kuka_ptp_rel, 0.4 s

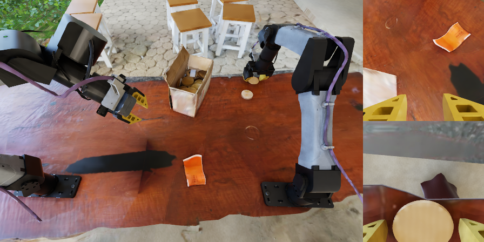R joints 2 145 128 -65 0 -3, 522 -380 13, 14 1 -99, 9 -100 1, 60. L joints -53 79 71 -43 30 61, 148 64 228, -8 -73 -68, -83 42 -36, 28. Camera -91 -58 552, 55 4 -84, 4 -100 -2

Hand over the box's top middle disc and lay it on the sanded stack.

R: PTP_REL {A1 0.00, A2 -0.02, A3 -0.07, A4 0.02, A5 -0.30, A6 0.00}
R: GRIP(48.6)
L: GRIP(27.6)
